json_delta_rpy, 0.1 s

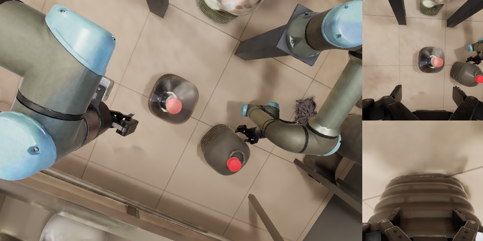R -512 -512 132, -53 21 -82, -37 -93 -1, 87. L -461 170 988, 0 -12 -99, 0 -99 12, 87. Camera -314 85 1531, -18 -14 -97, 43 -90 5

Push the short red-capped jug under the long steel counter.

{"right": {"position": {"x": 3.7, "y": -1.1, "z": -1.5}, "rotation": {"roll": 0.0, "pitch": -0.3, "yaw": 0.1}}}
